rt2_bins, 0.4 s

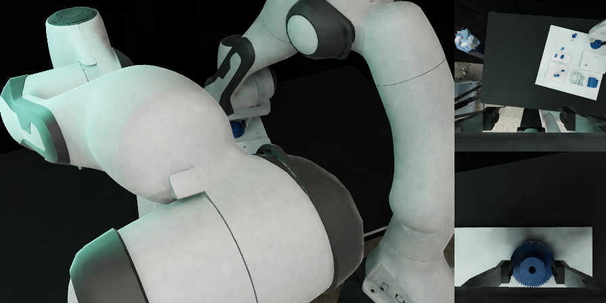R 577 -148 29, 0 0 -100, -26 -96 0, 50. L 332 249 330, 2 1 -100, 0 -100 -1, 78. Camera -301 328 961, 61 -32 -72, -46 -89 0

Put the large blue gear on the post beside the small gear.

0 129 128 127 128 127 128 255 128 128 128 128 128 128 0
